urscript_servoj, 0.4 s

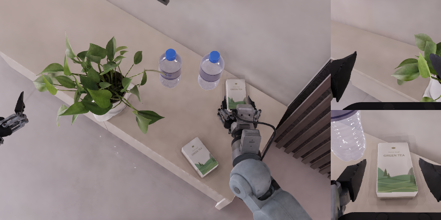R joints -74 66 12 115 35 -23 41, 492 -258 54, 86 -19 -47, -21 -98 0, 68. L joints 73 -45 -51 -119 -49 34 8, 544 339 287, 93 -24 -28, -26 -97 0, 92. Camera 129 30 1197, 31 -6 -95, -20 -98 0
servoj([-1.2846, 1.1434, 0.2149, 2.0081, 0.6092, -0.4061, 0.7171]) # right
rq_move(68) # right
servoj([1.2790, -0.7914, -0.8828, -2.0801, -0.8536, 0.6011, 0.1400]) # left
rq_move(0) # left

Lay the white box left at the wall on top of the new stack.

servoj([-1.2812, 1.1459, 0.2188, 2.0031, 0.6093, -0.4091, 0.7175]) # right
rq_move(66) # right
